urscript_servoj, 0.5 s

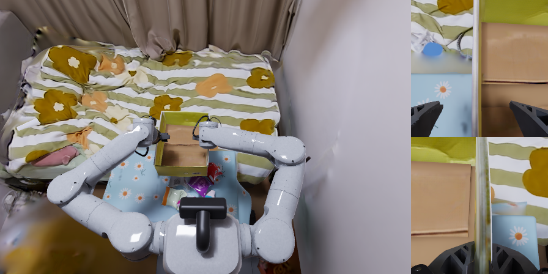R joints 7 -68 -16 -94 156 11 -69, 494 -11 254, 43 0 -90, -1 -100 0, 8. L joints 8 -26 -12 -111 -148 41 74, 472 234 304, 42 -1 -91, -1 -100 0, 61. Camera -102 -13 1311, 50 1 -86, 2 -100 0
servoj([0.1151, -1.1840, -0.2849, -1.6421, 2.7246, 0.1929, -1.2023]) # right
rq_move(229) # right
servoj([0.1442, -0.4595, -0.2022, -1.9408, -2.5756, 0.7179, 1.2862]) # left
rq_move(57) # left

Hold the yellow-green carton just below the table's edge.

rq_move(255) # right
servoj([0.0780, -0.4425, -0.1563, -1.9606, -2.6110, 0.7075, 1.2902]) # left
rq_move(53) # left
